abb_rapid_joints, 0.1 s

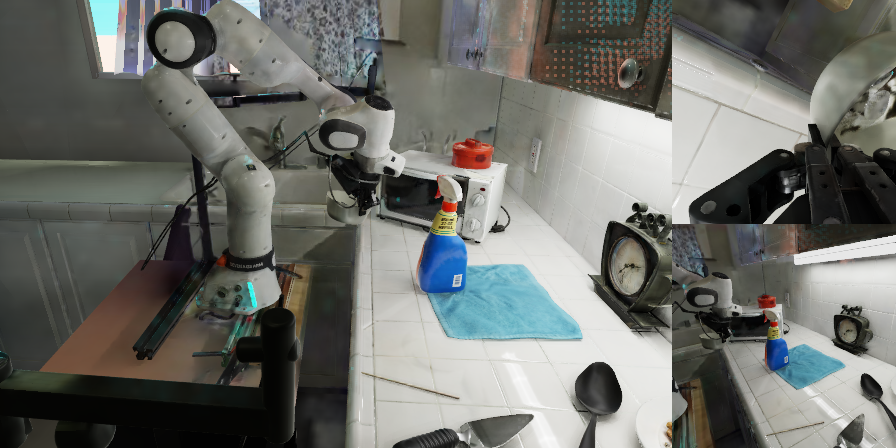R joints 25 -34 -8 -166 23 132 -25, 290 164 303, -8 37 -93, -47 81 36, 6. Camera 254 -977 741, -3 92 -39, 100 3 0
MoveAbsJ [24.5,-34.0,-8.5,-166.4,22.7,132.3,-25.0], vmax, fine, tool0;
g_MoveTo 5.9;

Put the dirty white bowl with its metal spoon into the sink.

MoveAbsJ [28.3,-30.9,-2.8,-165.2,28.2,135.2,-21.0], vmax, fine, tool0;
g_MoveTo 0.0;
